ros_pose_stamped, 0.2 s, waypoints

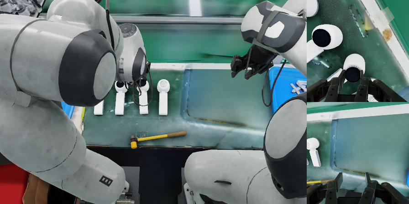R 378 -313 231, 0 17 -98, 1 -98 -17, 53. L 443 75 80, 12 -8 -99, 81 -57 14, 36. Camera -99 -5 907, 47 3 -88, 2 -100 -2
right_pose: {position: {x: 0.3785, y: -0.3128, z: 0.2313}, orientation: {x: -0.996, y: -0.004, z: -0.001, w: 0.088}}
right_gripper: {position: 0.0534}
left_pose: {position: {x: 0.4428, y: 0.0745, z: 0.0801}, orientation: {x: 0.887, y: 0.457, z: 0.034, w: 0.062}}
left_gripper: {position: 0.0356}

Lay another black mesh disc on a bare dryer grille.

right_pose: {position: {x: 0.3785, y: -0.3130, z: 0.2313}, orientation: {x: -0.996, y: -0.004, z: -0.001, w: 0.088}}
right_gripper: {position: 0.0537}
left_pose: {position: {x: 0.4429, y: 0.0734, z: 0.0792}, orientation: {x: 0.886, y: 0.458, z: 0.030, w: 0.062}}
left_gripper: {position: 0.0000}
